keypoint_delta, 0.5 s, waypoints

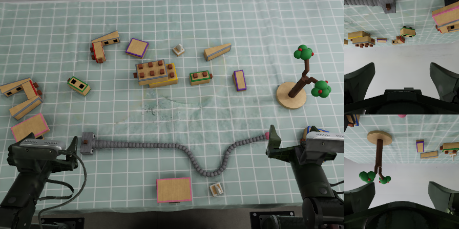R 292 658 227, 5 44 89, -100 2 4, 91. L -288 671 208, 6 49 87, -100 -3 8, 100. Camera 856, 0 93 38, 100 0 0

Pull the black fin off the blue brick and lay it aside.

R521504524495582434545493517 L590422567602564482563428477
